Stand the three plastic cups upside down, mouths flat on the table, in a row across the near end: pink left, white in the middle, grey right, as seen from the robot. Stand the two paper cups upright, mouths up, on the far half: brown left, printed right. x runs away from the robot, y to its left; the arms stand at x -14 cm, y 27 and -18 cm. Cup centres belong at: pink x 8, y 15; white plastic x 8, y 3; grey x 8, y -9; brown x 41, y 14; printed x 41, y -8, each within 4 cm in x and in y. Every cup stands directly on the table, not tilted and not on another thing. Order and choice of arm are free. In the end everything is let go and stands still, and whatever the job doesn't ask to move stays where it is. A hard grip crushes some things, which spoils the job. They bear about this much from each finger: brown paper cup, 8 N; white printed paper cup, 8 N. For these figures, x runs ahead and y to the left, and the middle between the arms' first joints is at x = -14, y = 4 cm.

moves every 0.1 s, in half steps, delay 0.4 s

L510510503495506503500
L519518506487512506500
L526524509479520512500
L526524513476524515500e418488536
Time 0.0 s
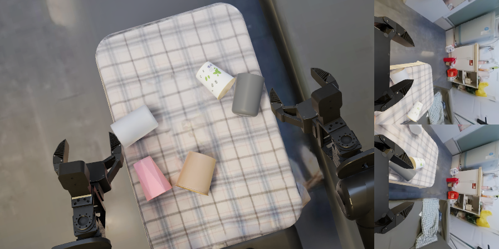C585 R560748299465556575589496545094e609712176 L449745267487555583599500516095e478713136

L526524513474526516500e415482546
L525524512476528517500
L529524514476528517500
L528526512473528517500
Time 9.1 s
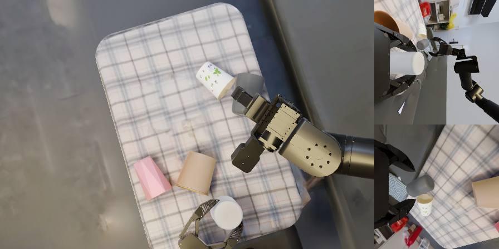C585 R545769287494593536414477546082e622682237 L531761222568506573573500432069e465707123

R495510496502478482500 L502518499
R494508499503480483500 L502514499
R496506501502486486500 L501514502
R497506500502488489500 L501514502
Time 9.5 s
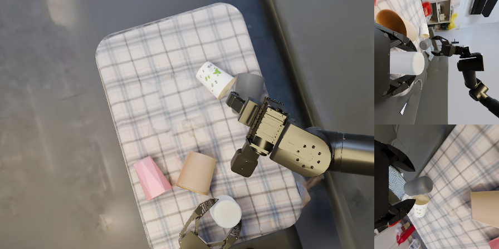C585 R543771287500593536407487533082e618681239 L531767222568506573573500432069e468709126

R496504498501490492500 L503514500
R500502500501494494500 L502510499
hold
hold
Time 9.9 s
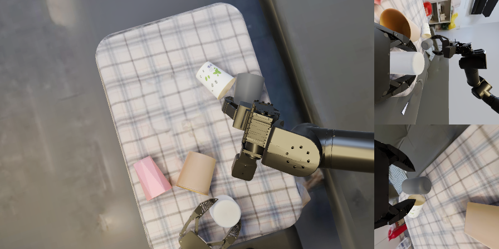C585 R542772286505592538402497521082e614680242 L531770222568506573573500432069e470710129

hold
hold
R500510503 L501500502499500498517
R499520506 L500500500499500498517
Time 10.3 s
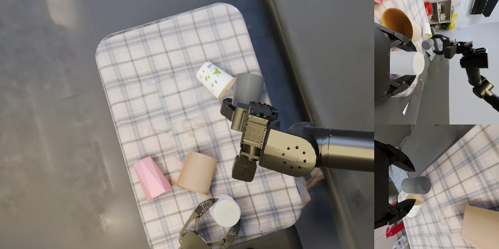C585 R542773286506592539402500518082e613680242 L531771222568506573573500432069e471711131

R500532507 L493486490500500500514
R503538508 L482474481500500500507
R505542507 L471460469
R505542507 L465450464
R504526502 L478466476
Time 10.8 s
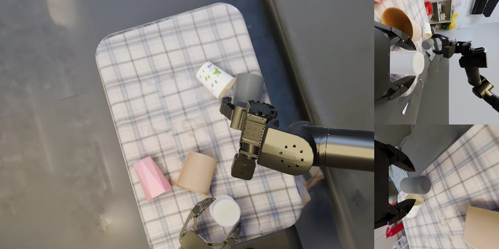C585 R542775287507592539402500518082e612680242 L531771222568506573573500432081e470710130

R503520500 L482470478
R500520503 L478464476
R500520500 L474468474
R502514499 L481470479
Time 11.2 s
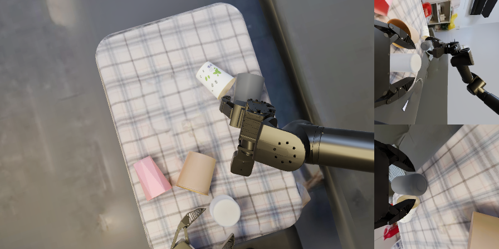C585 R542782289507592539402500518082e609683241 L526764216568506573573500432085e463706121

R499508498500498500482 L484476484
R499506498500498500482 L485480486
R499502498500500500485 L489484491
R502500499500500500494 L490486493
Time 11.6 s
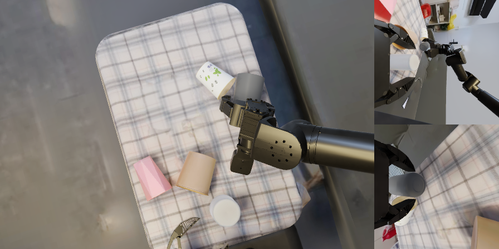C585 R542785289507592539402500518082e607684241 L522758212568506573573500432085e457701116

R502486499500500500494 L495490496
R502472499500500500494 L497496500
R498466501500500500504
R498470504
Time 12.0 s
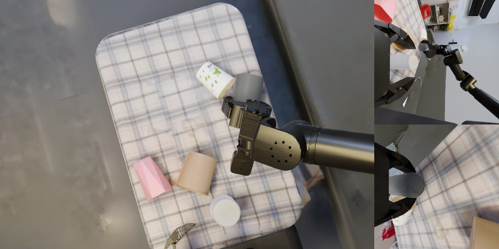C585 R542786289507592539401500517070e607684240 L520755209568506573573500432085e454698113

R497476502
R498480501
R497484500
R500486500
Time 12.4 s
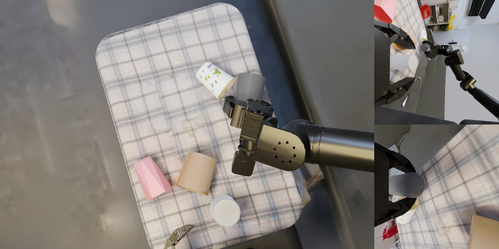C585 R543781289507592539401501517070e609682241 L520754208568506573573500432085e453697113

R498484501
R500482503
R498488501
R500494500
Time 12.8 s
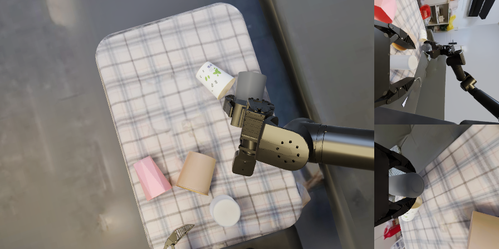C585 R543778289507592539401501517070e610681242 L519754209568506573573500432085e453697113

hold
hold
hold
R502494486492504506500
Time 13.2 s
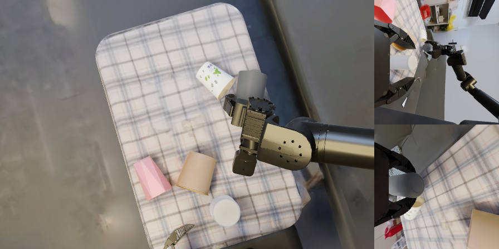C585 R543776289507592539401501517070e611680242 L519754209568506573573500432085e453697113

R504488470484506509500
R506488457475508513500
R506490447470508516500
R509490447468510518500
R508492445467510519500
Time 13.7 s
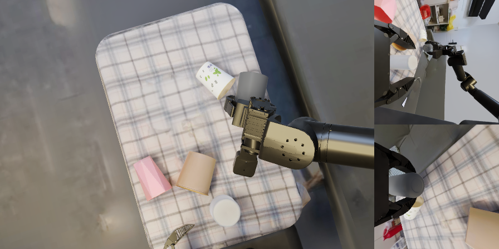C585 R543775287506593535402499518070e613680242 L519754209568506573573500432085e453697113

R506492447467510519500 L498484501
R509492447467510516500 L498468501496498501500
R509490447467510516500 L493466522491496501500
R511492446467510519500 L492472540488496504500
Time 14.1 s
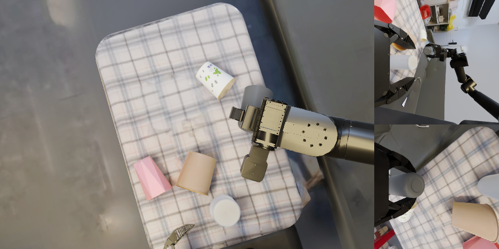C585 R545773276497599513404493526070e620678241 L519754209568506573573500432085e453697112

R512494448467512519500 L488488555483494504500
R513496446467512516500 L489500557479494505500
R512494448467512516500 L488506560474492508500
R512496448467512516500 L487508561473490510500
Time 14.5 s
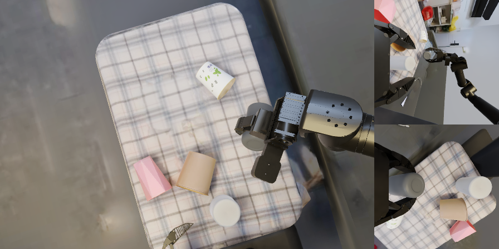C585 R546771264485598489407489534070e627677238 L518750211567511574574497433085e449693111

R512496448467512516500 L488508560471490508500
R512496445466510517500 L488512560469490508500
R513498446466510517500 L487510561470490509506
R515500448467512516500 L488510562471490511506
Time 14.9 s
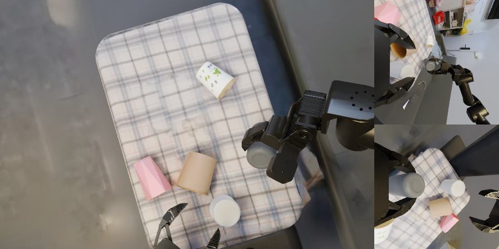C585 R547770254473591470411487543070e631677235 L516752221562525574578490438085e444691113

R515500448466512514500 L488514562470490509505
R513502446466512514500 L488514562471490508500
R512504448466512514500 L488518555473490510500
R511506450469510515500 L489518547474490508500
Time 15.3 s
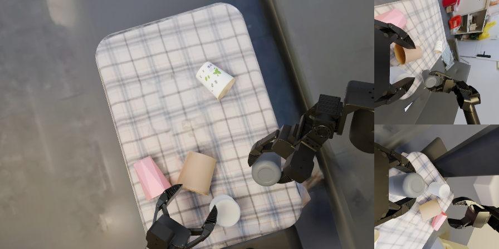C585 R549768241458575449416488553070e634679231 L512757233553550568584480449087e443694120

R509508467480506509500 L490514531482494505500
R507512475481506508500 L493512522486494505500
R502510479478508511500 L495520513485494506500e533522533
R505516477479508508500 L499516513485494503500
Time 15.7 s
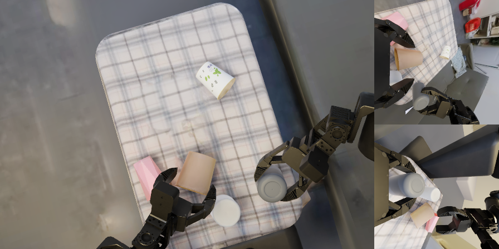C585 R551767230445556437422493562070e634684227 L511762243545568558588475461091e447702133

R504516485488504504500 L495514511488494504500
R503516493494502502500 L496514508491496504500
R500516497 L497514507492498503500
R500512497 L498508504
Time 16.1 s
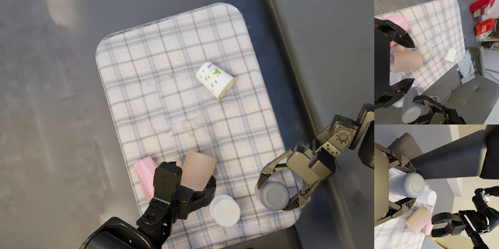C585 R552767225440543433425496566070e631689224 L510765246541575552590474466091e452706140

R500510497 L498508504496498501500
R499512498 L498512501496498501500
R499512498 L500508503
R499506498 L500504503
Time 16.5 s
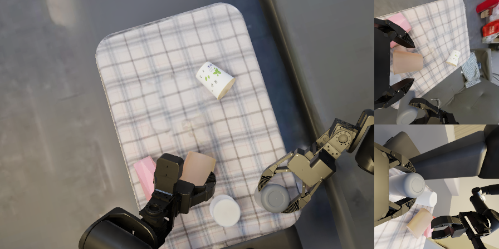C585 R553770223438538432426498567070e626693222 L509768247538580547592474470091e456708145

hold
hold
hold
hold
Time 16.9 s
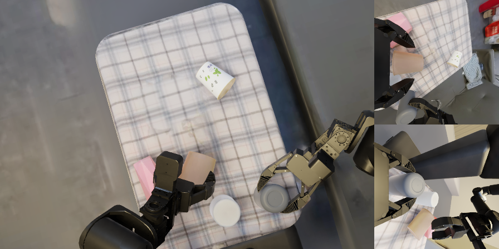C585 R552772223438538432426499567070e624695222 L509770247537581545592473472091e457709146

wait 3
R500500500498500501517 L504514502
R500500500498500501517 L508526501500498500500
R509486509500500500514 L514540500
R516470516500500500506 L517546500
R524452527 L517550503
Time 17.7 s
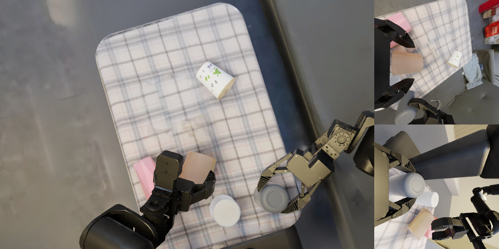C585 R553773223437538432426499567070e624695222 L509770247537581546592474472091e457709146

R526442530 L516546506
R516462523 L510526503
R513468518 L507520500
R517462517 L508522504
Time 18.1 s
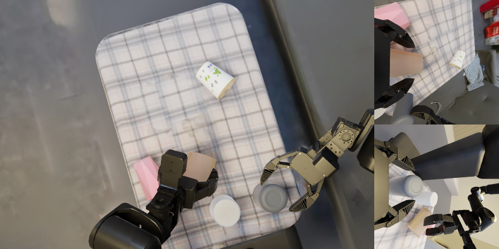C585 R555769224437537432426499567086e627693222 L511778248536581546593474473091e459709147

R520460525 L508522501
R515466521 L507514500
R510474515 L501506502500500500484
R511478512 L502502499500500500484
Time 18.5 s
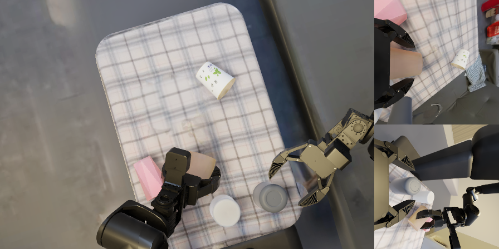C585 R558761229437537432426499567086e633688223 L513784249536581546593474473091e461710148

R508482511 L500500500500500500486
R507484510 L500498500500500500493
R505490507
R502496503
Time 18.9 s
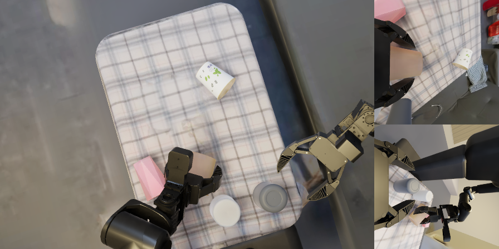C585 R561755232437537432426499567086e637684224 L514786250536581546593474473089e462710149

hold
hold
L500486500
L500474500
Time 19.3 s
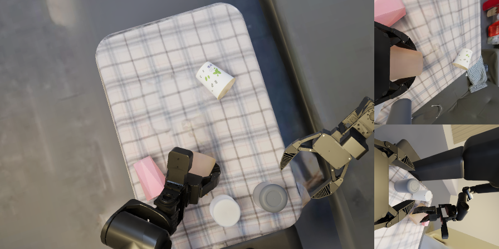C585 R562752233437537432426499567086e639682224 L514786250536581546593474473076e462710149

L500468503
L498474501
L497478500
L497484500
L497488500
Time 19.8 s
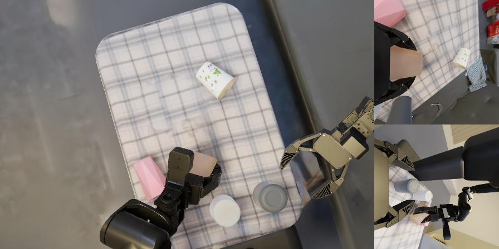C585 R563752233437537432426499567086e638682224 L515783250536581546593474473076e461710149

L497488500
L500486500
L498484501
L500490500
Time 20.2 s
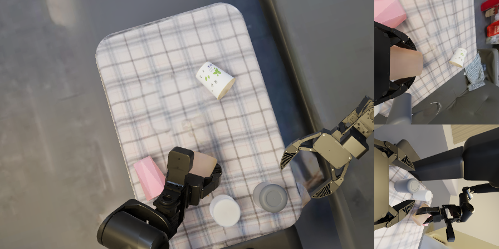C585 R563752234437537432426499567086e638682224 L514779250536581546593474473076e461710149

hold
hold
hold
hold
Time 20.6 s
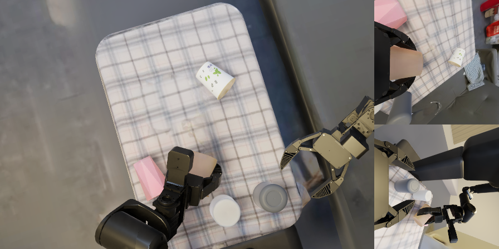C585 R563752234437537432426499567086e638682224 L514776250536581546593474473076e461710149

L500484500495494493500
L498470501490486490500
L495460506488478484500
L496460505486472480500
L491464509485470479500
L491466511484470477500e534506510
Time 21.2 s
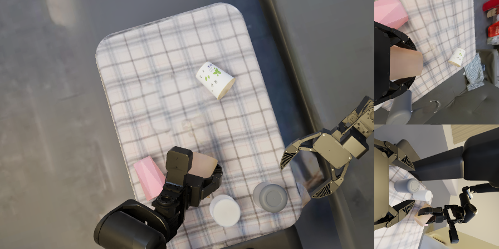C585 R563752234437537432426499567086e638682224 L514775249537581545593471476076e463711148

L481474518484470477500e518502519
L475482523482470478500
L475486527482470478500
L476492532484470477500e510500527
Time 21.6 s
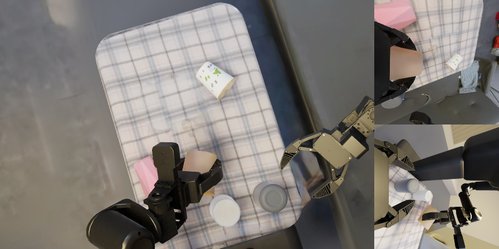C585 R563752234437537432426499567086e638682224 L515766250541580543590456497076e474713149

R498482504500502500500 L473500531484470477500e489496523
R496466508499504498500 L471506528481472479500
R484468529500508497500 L475506530482472478500
R470478544502510496500 L475504535484470477500e487496519
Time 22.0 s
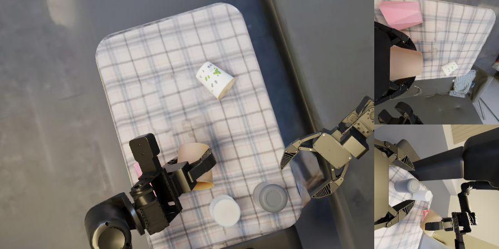C585 R563752234437537432426499567086e639682224 L511762255545579543580443521076e480714154

R464490553502514496500 L475508530482470478500e476496512
R460498555501518494500 L474514526482474481500
R463508555500522493500 L478512528482474478500
R464508557501526492500 L475510530482470478500
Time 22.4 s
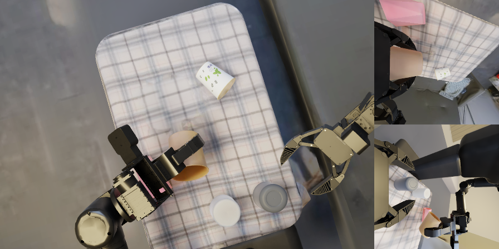C585 R561748237435538434429501570086e641679225 L506762261548576543563436544076e480713158

R466512556502530489500 L475510530482470478500e481496511
R467510553502532489500 L478510531484472477500e471494511
R467510553501534487500 L475516527483474480500
R467512553501534487500 L481514528482472478500
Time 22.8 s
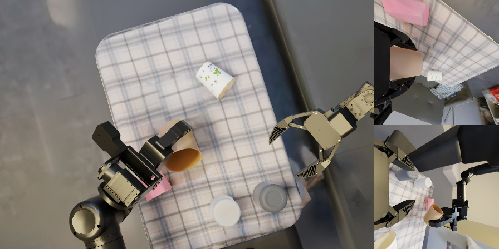C585 R553748249428541444439503580086e639679227 L501764266551574543542434563076e478713161

R465510551501536487500 L476512529482470478500
R465512551501536487500 L476512529482472478500e482494515
R467512550501536487500 L476512529482472478500e473492514
R465512551501536487500 L477518526482474481500
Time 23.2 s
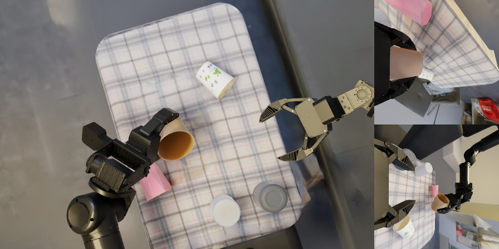C585 R546750259422548460458507591086e640678227 L496766272553571545520437575076e476712164

R464510550501534487487 L481516528482472478500
R461510549501534487487 L478514528484470477500
R463512551502536486489 L476514529484472477500e482490520
R463512551501536487495 L478516528482472478500e475488520
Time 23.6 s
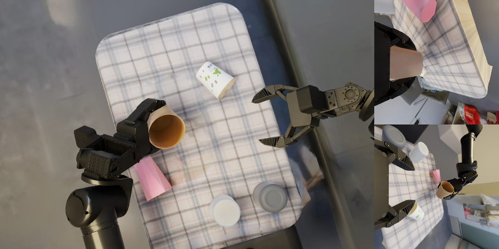C585 R539754272419557485489509599086e640677228 L491768278555568548491448585076e475711168

R464514550501534487500 L476522525482474481500
R465514551502536489500 L481520525482472478500
R464516550502534489500 L481522525482470478500
R467522550501534487500 L481522525484472477500e485486528
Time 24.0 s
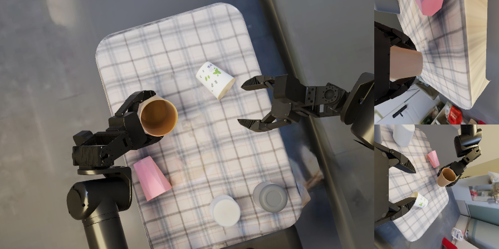C585 R532757284424565507516508598074e636679229 L487771284556565552465462585076e475709173

R470524548499530488500 L485526520484472477500e478484525
R476520542501524492500 L482532513484476484500
R486516529501516494500 L493522507487484489500
R491518519499514496500 L496520505490488490500
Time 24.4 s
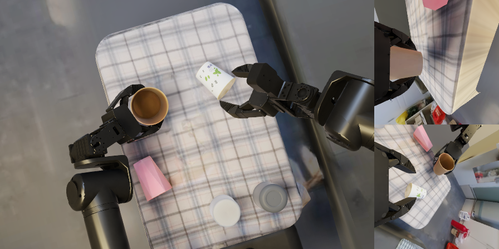C585 R525761294435571526541505591074e627684232 L483775289555562555443480580076e474707178

R496520518501514494500 L495522506493488490500e482488515
R494518512501512494500 L495522503494488492500e479488512
R499520506499510496500 L493524497494496499500
R501518502499508496500 L499520498
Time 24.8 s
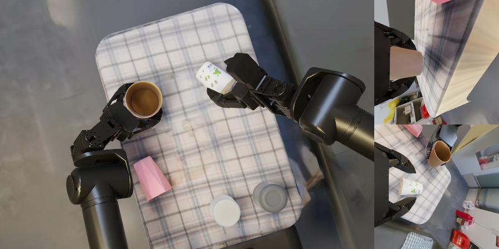C585 R520765301443574535555502583074e617689233 L481780291554562558430494571076e472705182

R503520500499506496500 L497516500
R500514500 L497512500
R503514500499504498500 L500512500
R506516501 L500514500
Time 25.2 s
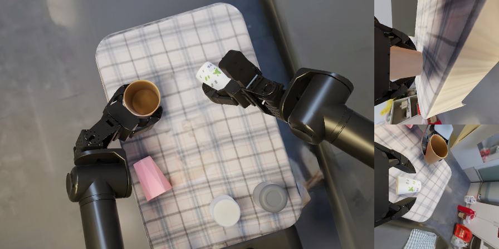C585 R519768304449576540561500579074e612691233 L480784292553561559426500567076e470703185

R503512498502504499500 L500512500
R503508498 L500506500
R500504497
hold
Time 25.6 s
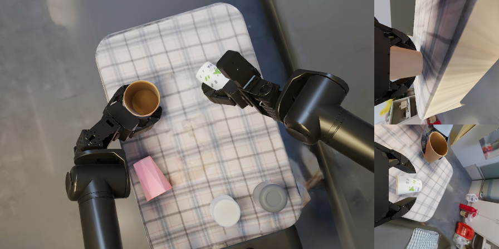C585 R519770304451577541564500577074e611692232 L480787292553561559426500567076e469701188

hold
hold
R498512501 L500500500500500500517
R495522503 L500498500500500500517
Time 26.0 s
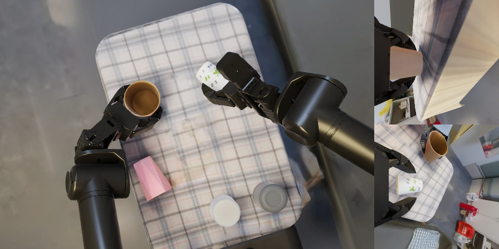C585 R519771304451577542565499576074e610692232 L480788292553561559426500567076e469699190

R494536502 L493484493500500500514
R494544502 L488468486500500500507
R492546503 L478452479
R493544505 L475440476e480528431
R498526504 L482460486e477514457
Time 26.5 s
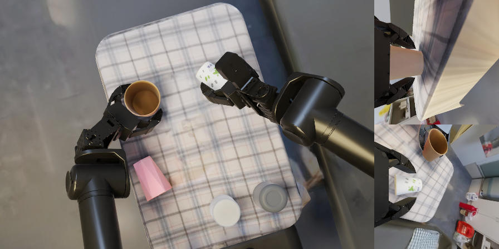C585 R518773305451576543565499576074e609693232 L480787292553561559426500567086e469699189

R500518503 L488468484
R496518505 L492462481
R496518501 L483458483
R498514501 L484464487
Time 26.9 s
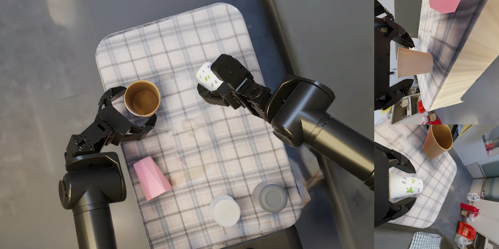C585 R517781306451576543565499576074e603695231 L477778289553561559425501566093e468706178

R498506501499500498483 L487472489
R500502500499500498483 L489476491
R500500500500500500487 L490482490
R500500500500500500495 L490484493
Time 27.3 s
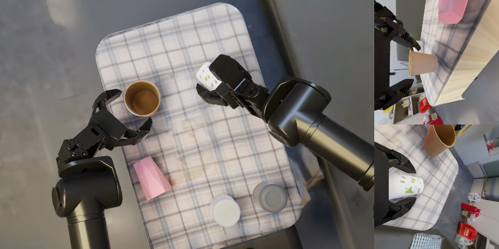C585 R516785307452576543565499576074e600695231 L475770286553561559426500567093e465708171

L494492495
L496496498
hold
hold
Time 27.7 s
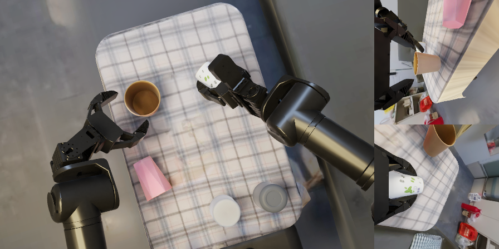C585 R516785307452577542565499576059e599695231 L473766284553561559426500567093e465708169

R502488499
R500474500
R500468503
R500472503
R500476503
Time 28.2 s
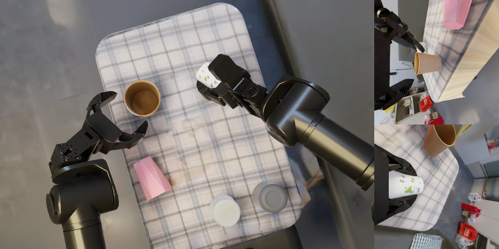C585 R516785306452577542565499576059e599695231 L473765284553561559426500567093e464708168

R498480501
R498484501
R500484503
R501484502
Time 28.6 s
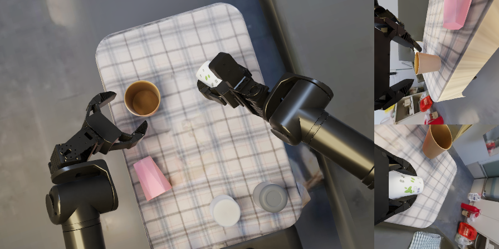C585 R516780306452577542565499576059e602694231 L473765284553561559426500567093e464708168

R501482504
R501488504
R500494503
hold
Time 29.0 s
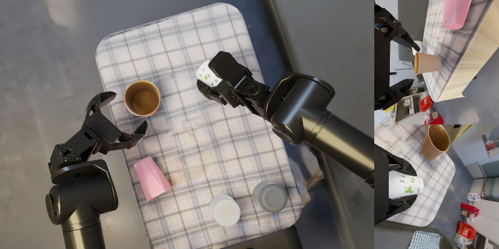C585 R516777306452577542565499576059e603694232 L472765284553561559426500567093e464708168

hold
hold
hold
hold
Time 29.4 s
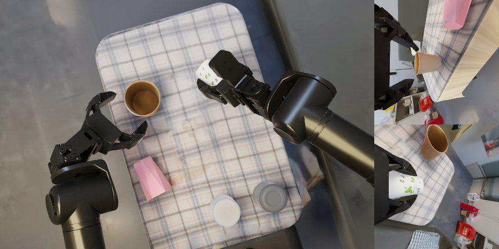C585 R516776306452577542565499576059e604693232 L472765284553561559426500567093e464708168

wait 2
R501498502502494496500
R501496502505488489500
R503494500509478481500
R500496497512472479500
R504498499513472476500
R506500498513472476500
R504498499513470476500
R506502498512470475500
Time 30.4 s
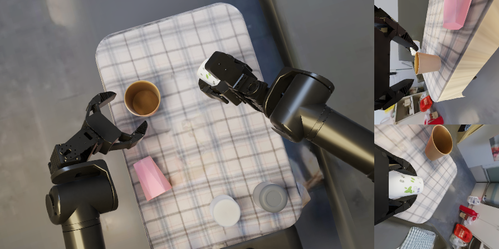C585 R517775307454579541558492581059e604692234 L472765284553561559426500567093e464708168

R507502500513472476500
R507500500513472476500
R508502497512470475500
R507502500513470474500
